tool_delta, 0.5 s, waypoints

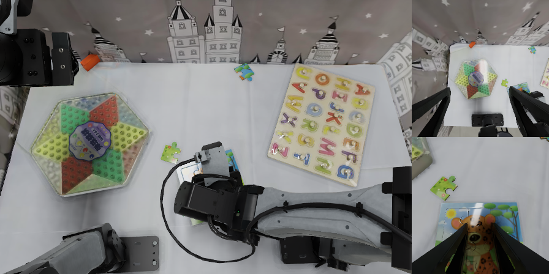R 19 664 155, -19 79 59, 95 0 31, 43. L -244 370 251, -2 88 47, 100 0 5, 98. Camera 684, 1 94 35, 100 -1 0

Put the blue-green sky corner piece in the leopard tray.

R519500476509507507509 L500500500500500500500
